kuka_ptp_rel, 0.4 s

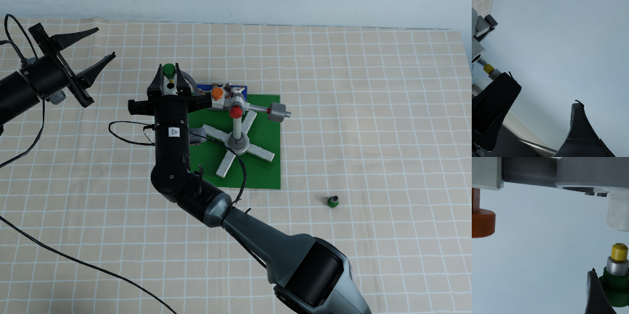R joints 56 122 -107 84 -48 103, 470 86 296, 99 14 -6, -14 99 0, 23. L joints 9 95 -84 -90 55 -40, 472 195 365, 70 -71 -8, 54 45 70, 42. Camera 32 -47 927, 40 1 -92, 3 -100 0

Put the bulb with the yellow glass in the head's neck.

R: PTP_REL {A1 0.30, A2 0.68, A3 0.97, A4 -1.39, A5 -0.41, A6 2.05}
R: GRIP(0.0)
L: GRIP(42.4)
